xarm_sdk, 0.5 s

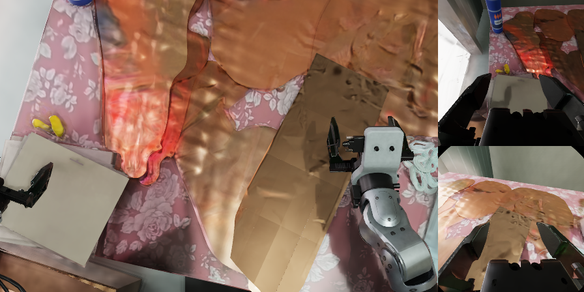R 345 -223 104, 91 -3 -40, -2 -100 3, 82. L 286 286 157, 74 -28 -61, -34 -94 1, 82. Camera 162 4 840, 20 0 -98, -1 -100 0
right.set_servo_cartesian([344.7, -222.6, 104.0, 176.2, -66.2, 2.6])
right.set_gripper_position(850)
left.set_servo_cartesian([286.5, 285.8, 156.9, 179.1, -52.4, -19.5])
left.set_gripper_position(850)

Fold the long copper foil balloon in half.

right.set_servo_cartesian([313.4, -226.2, 71.0, 191.3, -58.6, -26.9])
